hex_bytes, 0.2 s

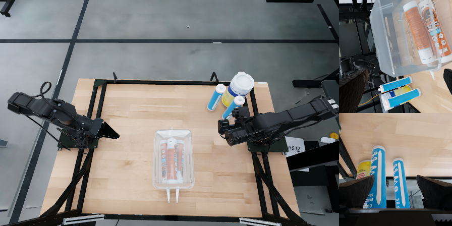R 292 756 284, -14 83 53, -99 -8 -13, 79. L -211 639 183, 87 42 -26, -38 91 19, 79. Camera 920, 0 92 40, 100 0 0

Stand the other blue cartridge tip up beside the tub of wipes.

8538A3677600ACF758000800800800800800800015
